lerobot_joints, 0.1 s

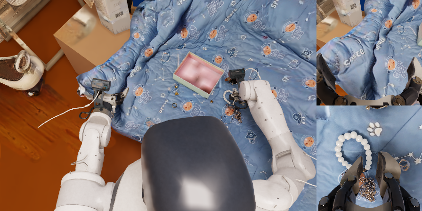R joints -57 -47 49 -80 -39 15 74, 493 -307 14, 26 4 -97, 12 -99 0, 22. L joints 111 -80 -89 -121 78 -2 -27, 459 247 195, 95 -13 -28, -13 -99 0, 126. Camera -5 43 1239, 34 1 -94, 4 -100 0
{"right_j1.pos": -56.6, "right_j2.pos": -46.7, "right_j3.pos": 48.9, "right_j4.pos": -79.6, "right_j5.pos": -39.0, "right_j6.pos": 15.0, "right_j7.pos": 73.8, "right_grip.pos": 17, "left_j1.pos": 111.3, "left_j2.pos": -79.6, "left_j3.pos": -89.4, "left_j4.pos": -121.5, "left_j5.pos": 77.9, "left_j6.pos": -2.2, "left_j7.pos": -27.2, "left_grip.pos": 100}

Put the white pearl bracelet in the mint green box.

{"right_j1.pos": -55.2, "right_j2.pos": -45.8, "right_j3.pos": 45.9, "right_j4.pos": -79.5, "right_j5.pos": -37.4, "right_j6.pos": 16.1, "right_j7.pos": 72.7, "right_grip.pos": 0, "left_j1.pos": 111.3, "left_j2.pos": -79.6, "left_j3.pos": -89.4, "left_j4.pos": -121.5, "left_j5.pos": 77.9, "left_j6.pos": -2.2, "left_j7.pos": -27.2, "left_grip.pos": 100}
